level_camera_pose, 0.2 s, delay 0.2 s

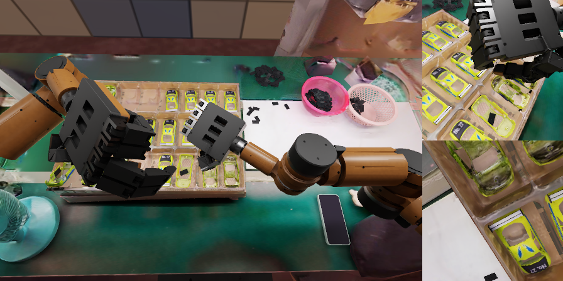R -12 621 276, 8 99 14, 32 11 -94, 4, tips -96 -84 138, -81 -91 135, -50 -96 130, -37 -90 43, -19 -109 34. L -126 419 122, 49 87 2, 85 -47 -24, 67, tips -95 70 152, -115 139 154, -91 159 152, -37 90 43, -19 109 34. Camera 776, 2 91 41, 100 -3 0
R497655319508599514532511406004t500500500i500500500m500500500r500500500l500500500 L469605280549587502585453476067t500500500i500500500m500500500r500500500l500500500

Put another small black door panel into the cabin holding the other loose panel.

R481661304511599508536504407004i499499500 L469605280549587502585453476066t501500500i499501500
